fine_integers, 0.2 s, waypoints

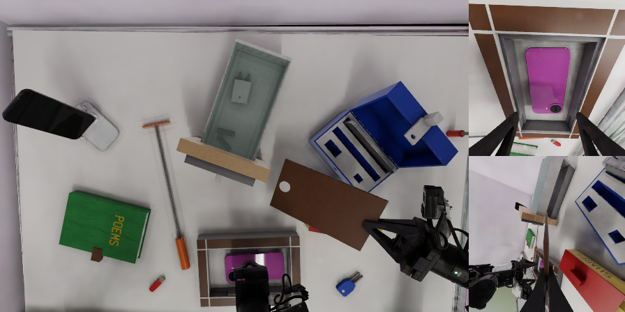R 371 -236 150, 34 85 -40, 18 -48 -86, 5. L 209 -18 72, 0 1 -100, -100 -8 0, 82. Camera 537 8 599, -8 2 -100, 0 -100 -2
37133,-23589,15007,-20119,321,-4706,497,20934,-1809,7163,-23009,21291,150,8196

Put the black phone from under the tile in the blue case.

37141,-23594,15031,-20105,310,-4644,0,20978,-1930,4027,-22951,21347,-21,8258
